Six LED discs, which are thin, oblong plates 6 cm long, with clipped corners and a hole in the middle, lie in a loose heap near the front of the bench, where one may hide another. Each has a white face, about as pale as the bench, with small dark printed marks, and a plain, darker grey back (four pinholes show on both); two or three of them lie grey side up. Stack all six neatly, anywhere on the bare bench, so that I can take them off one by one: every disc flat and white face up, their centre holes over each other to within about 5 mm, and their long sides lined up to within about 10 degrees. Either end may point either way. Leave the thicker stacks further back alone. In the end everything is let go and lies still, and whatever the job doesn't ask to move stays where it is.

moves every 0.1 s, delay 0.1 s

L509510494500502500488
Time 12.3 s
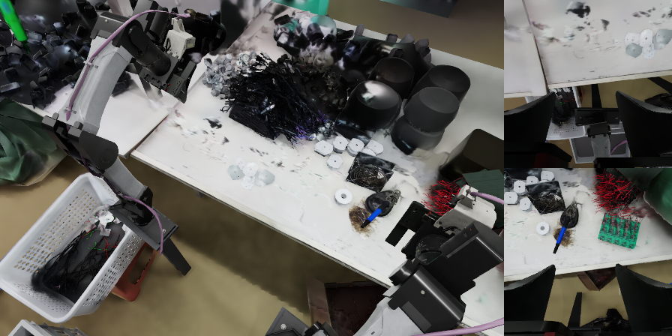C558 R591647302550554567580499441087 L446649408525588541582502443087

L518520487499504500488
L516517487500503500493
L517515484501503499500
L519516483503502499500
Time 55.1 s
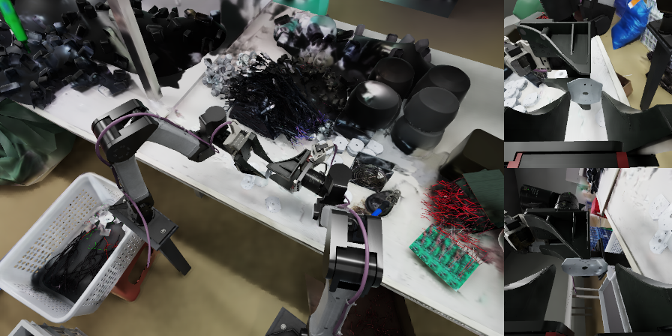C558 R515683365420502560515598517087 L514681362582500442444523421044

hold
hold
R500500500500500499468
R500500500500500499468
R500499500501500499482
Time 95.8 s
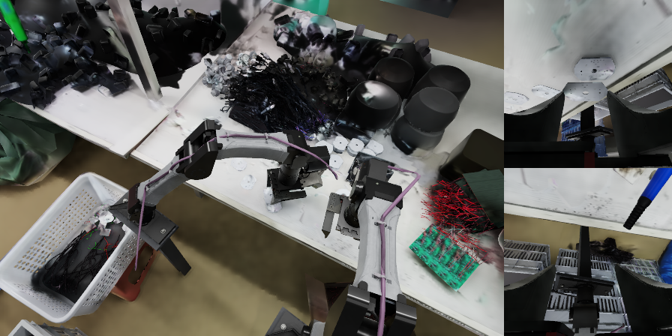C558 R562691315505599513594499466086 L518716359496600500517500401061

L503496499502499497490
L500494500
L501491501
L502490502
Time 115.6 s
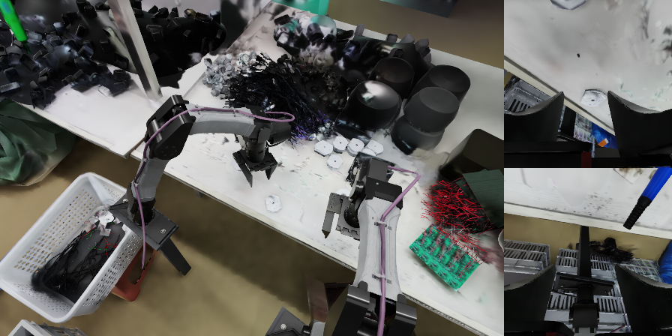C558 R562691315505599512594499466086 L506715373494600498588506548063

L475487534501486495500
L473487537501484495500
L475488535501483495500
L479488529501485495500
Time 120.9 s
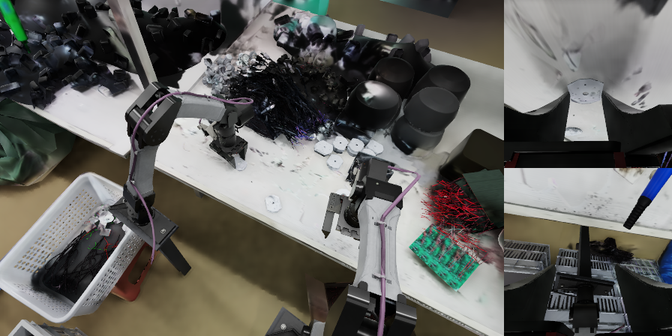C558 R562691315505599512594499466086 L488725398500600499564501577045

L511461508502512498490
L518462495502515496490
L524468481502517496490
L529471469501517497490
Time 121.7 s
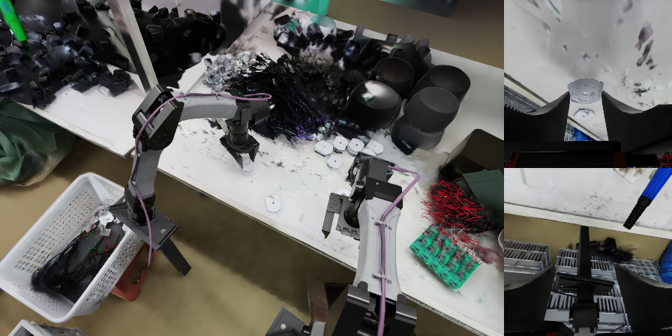C558 R562691315505599512594499466086 L496715390496600499580503560045

L525480473500511496490
L523483473500511497490
L524486470499513498490
L526488468499514498490
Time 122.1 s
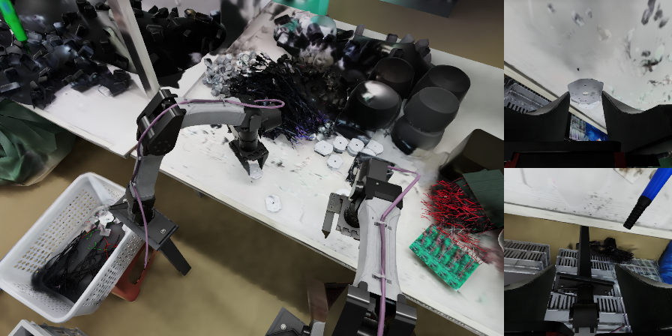C558 R562691315505599512594499466086 L503712381497600501587502550045

L529489463499517498490
L527489465499516498490
L523489470499515497490
L519492475499513498490
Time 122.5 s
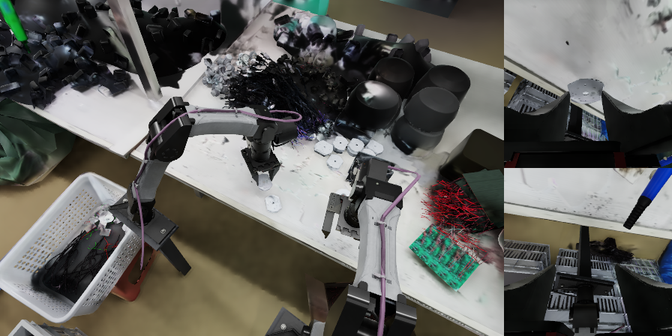C558 R562691315505599512594499466086 L511711370497600501594502535045

L516494479498512498490
L515496481498511498490
L512495482498510498490
L511493484498509498490
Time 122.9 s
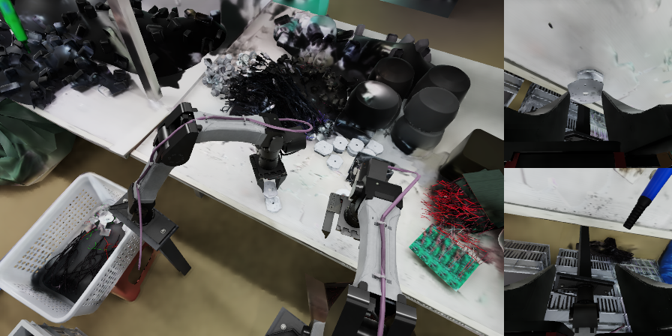C558 R562691315505599512594499466086 L515713364497600501597503525045

L510491487498507498490
L507494489498505498490
L506496490498504498490
L505498491498503498490
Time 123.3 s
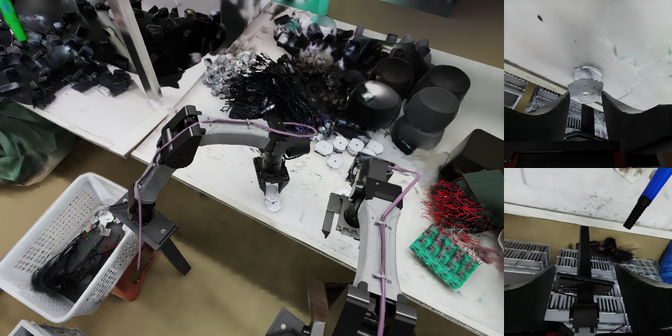C558 R562691315505599512594499466086 L517714362496600501598503520045

L503501490498503498490
L503500491498502498490
L501499491498502499490
L500497492
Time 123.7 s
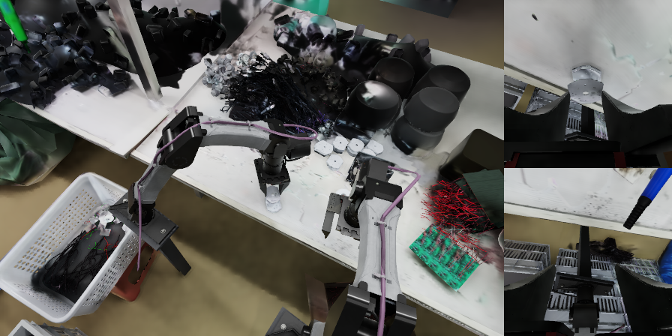C558 R562691315505599512594499466086 L518715361497600501598502519045

L500497492
L500497492
L500496492
L501496493
L501496495
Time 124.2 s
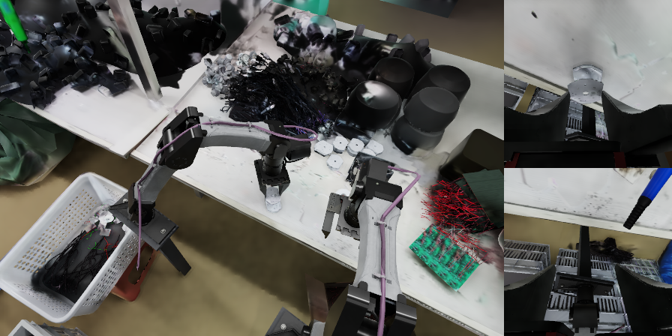C558 R562691315505599512594499466086 L517715360497600501598503518045

L501496497
L501496498
L500496498
L500496499
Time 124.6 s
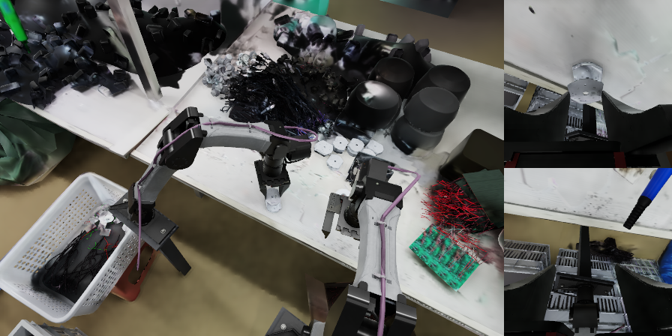C558 R562691315505599512594499466086 L518715359497600500598503518045

L500497500
L500497500
L500497500
L500497500
L501497500
L501497500
L501496501
L501497501
L501498501
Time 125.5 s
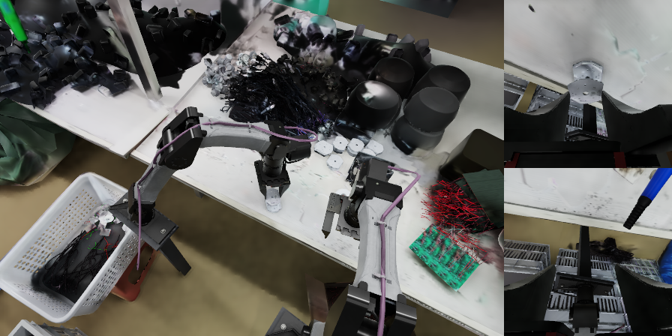C558 R562691315505599512594499466086 L518715359498600499598503517045

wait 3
L501506499
L502511497
L502515496
L500517495
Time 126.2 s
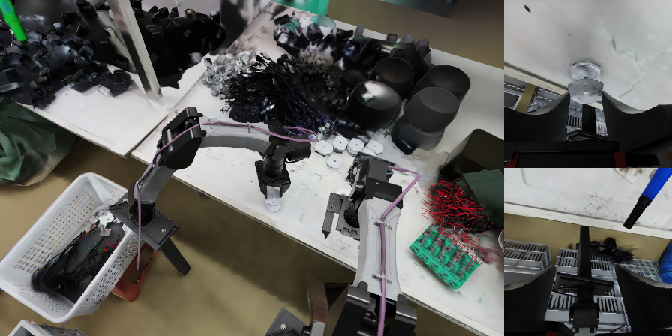C558 R562691315505599512594499466086 L518715359499600500599501517045

L499517496
L498515497
L498516498499499503490
L498518498499499503490
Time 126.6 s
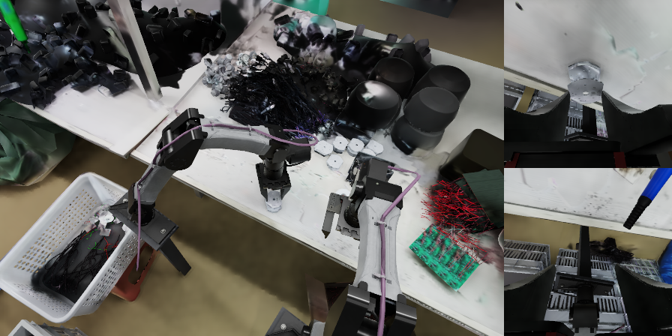C558 R562691315505599512594499466086 L519717358500600500599500516045

L497521498499499503490
L496522498499499504490
L496520498499499504490
L497518498499499504490
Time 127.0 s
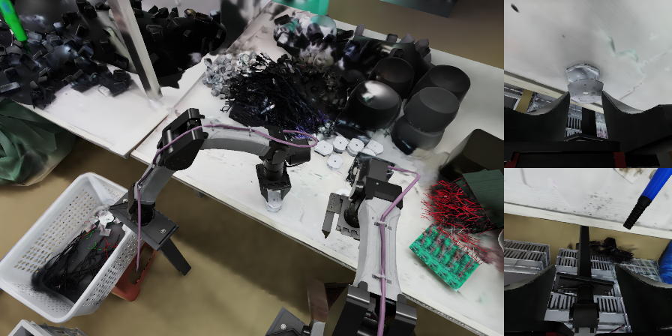C558 R562691315505599512594499466086 L519718358501600500599499516045

L496518498499499504490
L496518498499499504490
L496518498499498504490
L496517498499498504490
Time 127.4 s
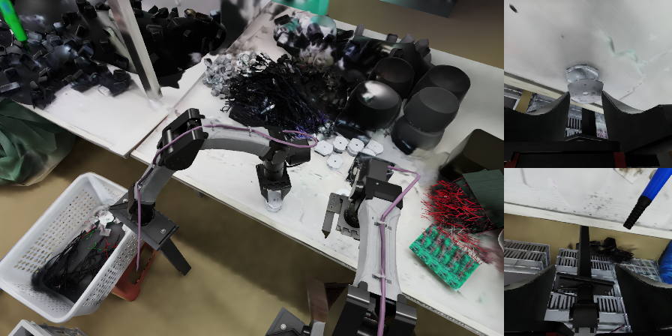C558 R562691315505599512594499466086 L519719358501600500599499516045

L496516498499499504490
L497511499499499503490
L499505500
hold
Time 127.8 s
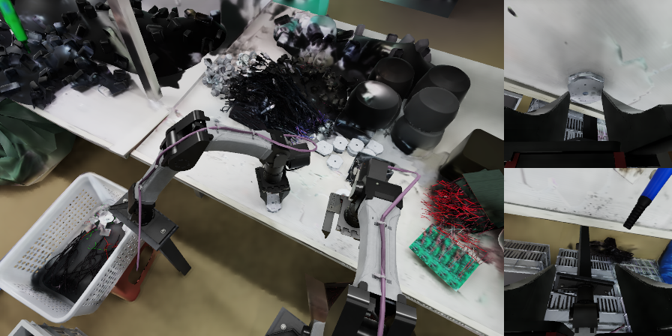C558 R562691315505599512594499466086 L518722358498600500599502517045

hold
hold
L500500500500500500520
L500500500500500500520
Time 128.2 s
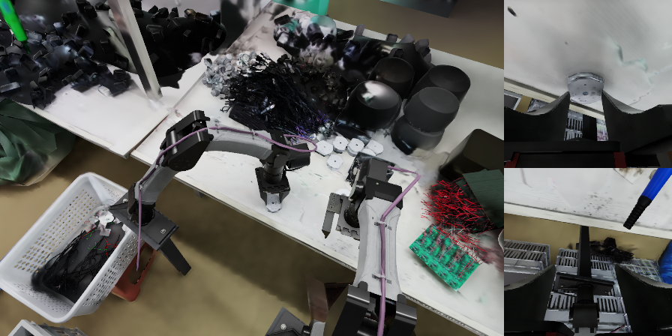C558 R562691315505599512594499466086 L518723358498600499599502517048

L500500500500500500514
hold
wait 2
L505491501
L510483502
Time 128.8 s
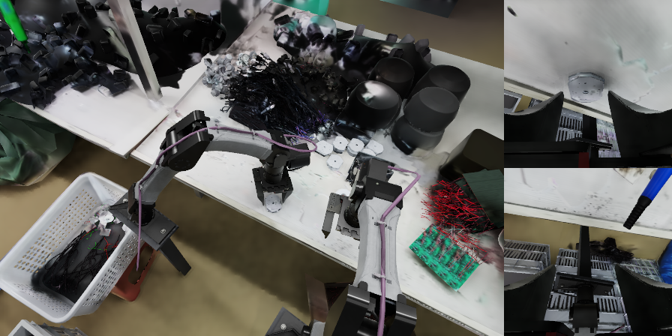C558 R562691315505599512594499466086 L518723358498600499599502517064

L514471502
L514462502
L507461502507500498500
L502463501513500499500
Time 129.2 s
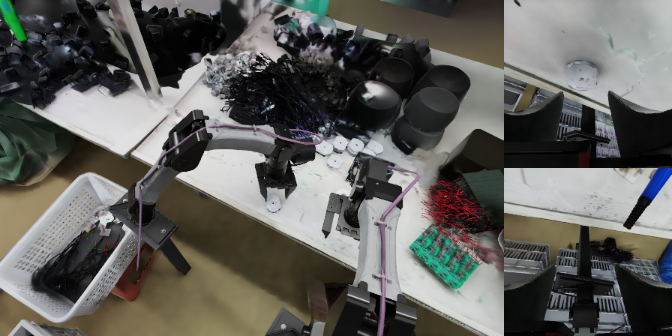C558 R562691315505599512594499466086 L520715358496600499598504517064

L496463502518500500523
L497457506522500498523
L501460510518499496513
L505466512513499493500
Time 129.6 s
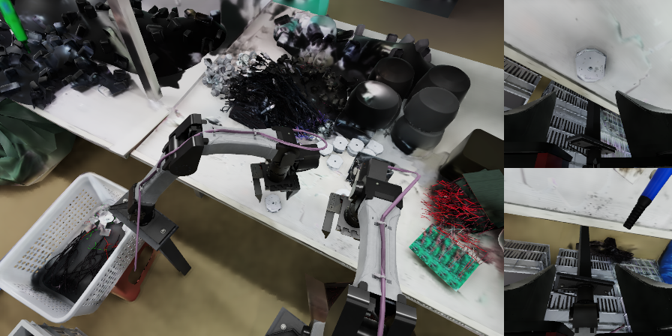C558 R562691315505599512594499466086 L518710355490599511598508516086

L505474512508499494500
L503478510506499495500
L503479508505499495500
L504479508505500495500
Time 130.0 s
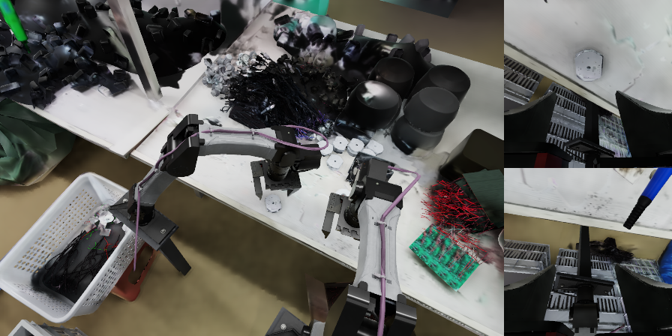C558 R562691315505599512594499466086 L518708356491598517598506517086

L503480506504500495500
L503485504502500496500
L500493502
hold
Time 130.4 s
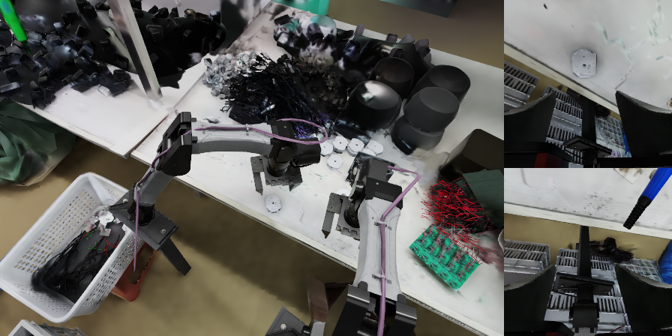C558 R562691315505599512594499466086 L519702358496598520598501517086

L499503500
L499503500
L499503500
L499503499
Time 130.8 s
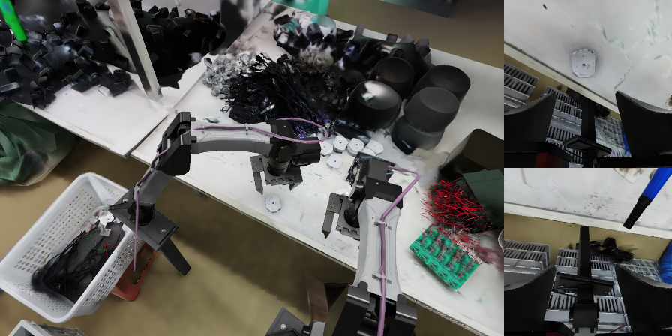C558 R562691315505599512594499466086 L519702358496598520598500517086

L499503499
L499503499
L499502499
L499503499
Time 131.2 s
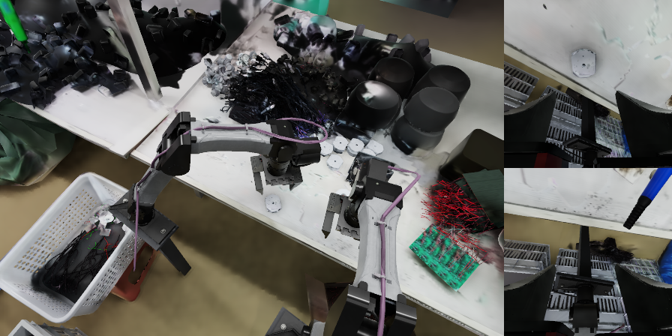C558 R562691315505599512594499466086 L519702358496598520598500517086

L499502499
L499502499
L499502499
L499502499
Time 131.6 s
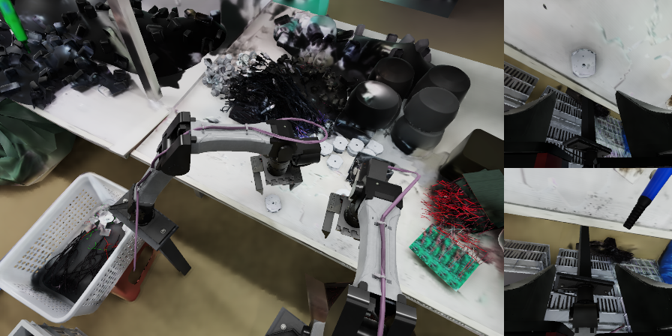C558 R562691315505599512594499466086 L519702358496598520598500517086

L499502499
L499502500
L499502500
L499502499
L499502499
L499502499
L499502499
L499502499
done
